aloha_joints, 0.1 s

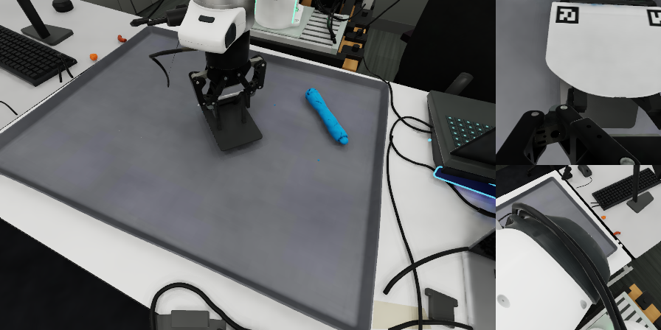R joints 16 21 -4 -121 4 143 -42, 567 119 70, -1 1 -100, -76 65 1, 69. Camera 899 309 418, -51 -23 -83, -43 90 2
[0.274, 0.367, -0.070, -2.113, 0.063, 2.490, -0.730, 0.78]

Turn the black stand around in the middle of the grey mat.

[0.297, 0.384, -0.121, -2.090, 0.076, 2.487, -0.510, 0.32]
